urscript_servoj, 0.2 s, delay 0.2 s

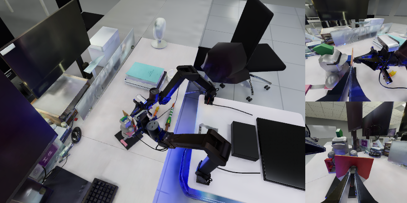R joints 32 131 73 64 -26 3, 471 74 128, 53 85 6, 85 -52 -3, 10. L joints -15 84 43 27 16 6, 423 142 185, 82 -50 -27, -52 -85 0, 0. Camera 201 627 1023, 16 -60 -79, -97 -26 0
servoj([0.5637, 2.2871, 1.2796, 1.1178, -0.4609, 0.0609]) # right
rq_move(227) # right
servoj([-0.2617, 1.4656, 0.7501, 0.4791, 0.2721, 0.1130]) # left
rq_move(255) # left

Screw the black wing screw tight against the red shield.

servoj([0.5641, 2.2861, 1.2810, 1.0974, -0.4399, 0.9777]) # right
rq_move(255) # right
